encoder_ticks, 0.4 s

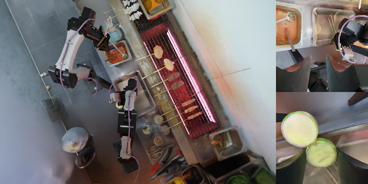R joints 60 142 89 -54 -31 -108, 129 59 38, -57 4 -82, 24 96 -12, 50. L joints 47 71 70 -82 42 35, 191 352 352, 54 -40 -74, 1 -88 48, 26. Camera 221 12 1364, 2 4 -100, 91 -42 0
2736,3664,3065,1436,1695,823,50,2577,2860,2843,1110,2521,2451,26

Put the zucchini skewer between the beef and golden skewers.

2743,3565,3076,1361,1690,836,7,2577,2860,2843,1110,2521,2451,27
